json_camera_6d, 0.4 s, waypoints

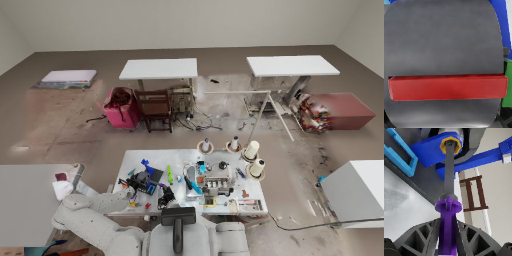R -207 418 1153, -46 -42 78, 11 -90 -42, 16. L -356 344 1183, 30 -38 88, -95 -22 23, 56. Camera 1216, -2 -66 -75
{"right": {"position": [-0.207, 0.418, 1.153], "rotation": [-0.878, 0.106, -0.466, 0.114, -0.901, -0.419], "gripper": 0.016}, "left": {"position": [-0.356, 0.344, 1.183], "rotation": [-0.107, 0.899, 0.425, -0.948, -0.222, 0.230], "gripper": 0.056}}

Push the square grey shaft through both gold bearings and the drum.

{"right": {"position": [-0.216, 0.415, 1.155], "rotation": [-0.878, 0.108, -0.466, 0.113, -0.900, -0.421], "gripper": 0.001}, "left": {"position": [-0.356, 0.344, 1.183], "rotation": [-0.107, 0.899, 0.426, -0.947, -0.222, 0.232], "gripper": 0.043}}
